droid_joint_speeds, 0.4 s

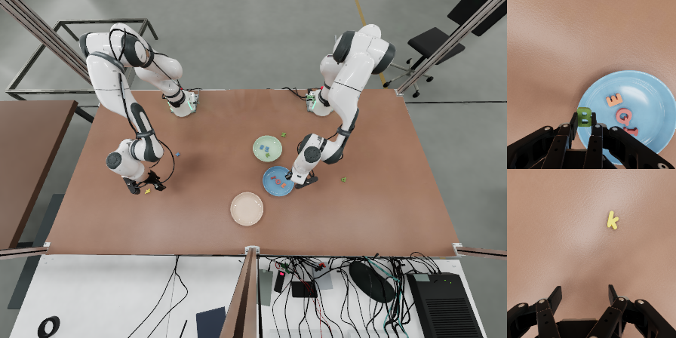R joints 4 24 -6 -117 7 142 43, 604 -544 83, 2 2 -100, -76 -64 -3, 74. L joints -19 29 -7 -110 3 138 -51, 563 256 75, -1 -2 -100, 40 -92 2, 24. Camera 854 30 1051, -33 -1 -94, 0 100 -1

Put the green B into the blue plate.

[-0.12, 0.13, -0.10, 0.15, 0.00, -0.06, 0.01, 0.17, -0.10, 0.11, -0.02, 0.04, 0.03, 0.07, -0.06, 1.00]
